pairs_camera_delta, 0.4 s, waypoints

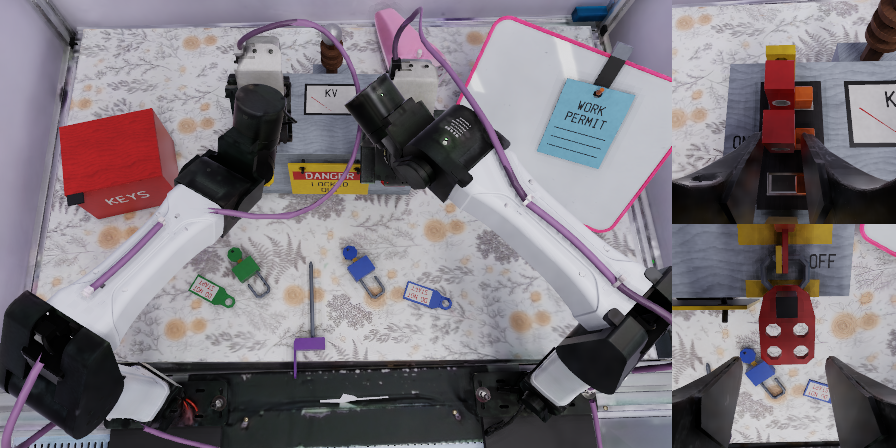R 89 -87 737, 0 -26 97, 100 0 0, 61. L -107 -189 769, 0 -75 66, 100 2 2, 26. Camera 893, 0 -31 -95

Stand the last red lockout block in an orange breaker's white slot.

R: position x=+0 y=+0 z=+1 rotation rx=+0.2 ry=-0.1 rz=+0.2 grip=+1 | L: position x=-28 y=+10 z=-58 rotation rx=+2.2 ry=+1.6 rz=-0.9 grip=+32
